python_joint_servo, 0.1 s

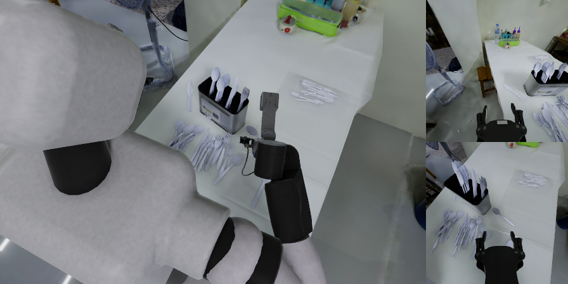R joints -5 36 -13 -133 79 67 -51, 384 -155 140, 59 21 -78, 29 -96 -4, 70. L joints 8 18 -19 -116 2 53 -43, 465 314 146, 77 -24 -59, -28 -96 3, 70. Camera -64 -215 839, 47 22 -85, 43 -90 0
right.servo_j([-0.082, 0.623, -0.227, -2.330, 1.376, 1.163, -0.892])
right.gripper.move(0.070)
left.servo_j([0.139, 0.317, -0.340, -2.018, 0.036, 0.926, -0.743])
left.gripper.move(0.070)

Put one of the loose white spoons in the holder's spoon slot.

right.servo_j([-0.056, 0.576, -0.277, -2.344, 1.534, 1.191, -1.118])
